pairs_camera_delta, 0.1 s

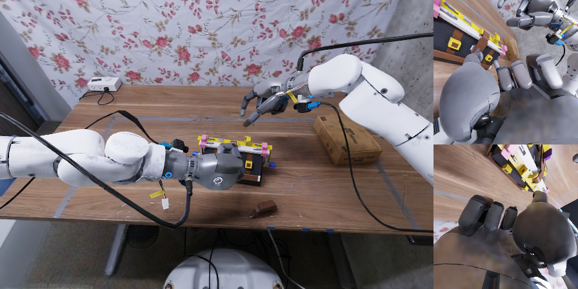R 89 -76 653, -48 73 48, 2 56 -83, 52, tips -46 -130 238, -45 -194 239, -13 -138 139, 5 -143 129, 24 -149 124. L 34 44 601, 28 -37 89, 96 14 -24, 31, tips -56 148 225, -56 188 225, -25 148 130, -6 153 123, 13 163 111. Camera 617, -1 -69 -73

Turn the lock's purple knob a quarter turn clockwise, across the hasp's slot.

R: position x=+0 y=+0 z=+0 grip=+2 thumb thumb_x=+0 thumb_y=+0 thumb_z=+0 index index_x=+0 index_y=+0 index_z=+0 middle middle_x=+0 middle_y=+0 middle_z=+0 ring ring_x=+0 ring_y=+0 ring_z=+0 little little_x=+0 little_y=+0 little_z=+0 | L: position x=+1 y=+8 z=+15 rotation rx=-2.8 ry=+0.1 rz=+0.6 grip=-2 thumb thumb_x=+0 thumb_y=+1 thumb_z=+0 index index_x=+0 index_y=-1 index_z=+0
